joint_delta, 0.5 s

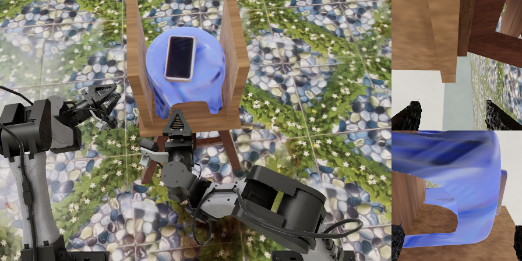R joints 63 121 53 63 60 -88, 342 28 559, 100 4 -4, 4 5 100, 93. L joints 9 154 70 81 62 92, 513 241 424, 60 -80 -1, -2 0 -100, 57. Camera -4 -7 1288, 41 -1 -91, 0 -100 1

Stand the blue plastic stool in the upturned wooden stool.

R532440482480551511501 L500500500500500500499
